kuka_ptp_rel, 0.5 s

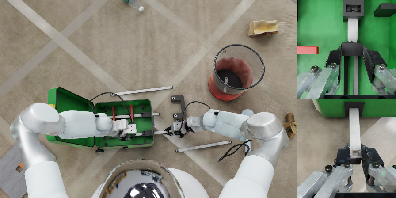R joints -7 53 -92 58 44 28 -24, 353 -121 21, 2 72 -69, 100 -2 0, 14. L joints -14 -70 115 -75 -62 1 9, 358 42 32, -1 -42 -91, -100 3 0, 28. Camera 99 -10 1425, 30 -3 -95, -10 -99 0

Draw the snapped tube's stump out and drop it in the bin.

R: PTP_REL {A1 -1.71, A2 -3.41, A3 1.60, A4 -5.35, A5 -0.13, A6 6.29, A7 -5.12}
R: GRIP(0.0)
L: PTP_REL {A1 0.03, A2 0.01, A3 -0.06, A4 0.01, A5 0.06, A6 0.15, A7 0.01}
L: GRIP(15.2)
